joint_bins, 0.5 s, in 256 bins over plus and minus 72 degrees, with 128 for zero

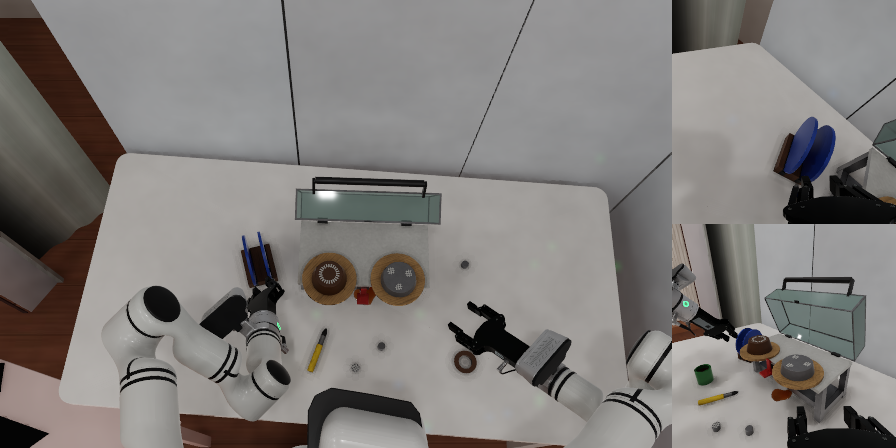R joints 46 69 -48 85 -87 -81 -7, 320 -226 151, 64 64 -43, 71 -71 0, 50. L joints -69 -93 1 -109 -15 85 6, 389 170 122, 69 11 -71, 52 -75 40, 28. Camera 35 32 1284, 39 -1 -92, 0 -100 1

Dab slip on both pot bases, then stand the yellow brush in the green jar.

128 128 128 128 128 128 128 203 153 112 102 131 131 132 76 117
